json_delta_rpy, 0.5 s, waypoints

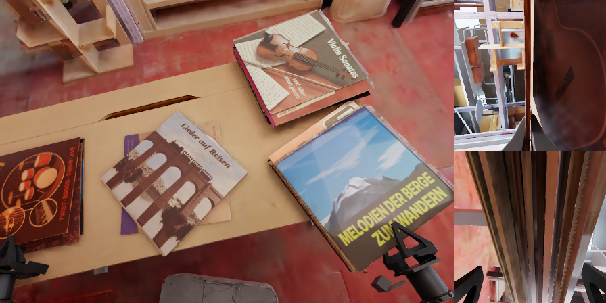R 380 -468 27, 87 46 -15, 13 7 99, 89. L 258 497 60, 94 31 -15, -14 -4 -99, 4. Camera 280 -152 725, 37 14 -92, 11 -99 -10

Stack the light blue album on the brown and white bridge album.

{"right": {"position": {"x": -4.4, "y": -1.8, "z": -35.5}, "rotation": {"roll": -0.2, "pitch": 0.1, "yaw": 0.0}, "grip": 1.00}, "left": {"position": {"x": 5.6, "y": 1.1, "z": 1.0}, "rotation": {"roll": -1.5, "pitch": 4.6, "yaw": 0.1}, "grip": 0.81}}
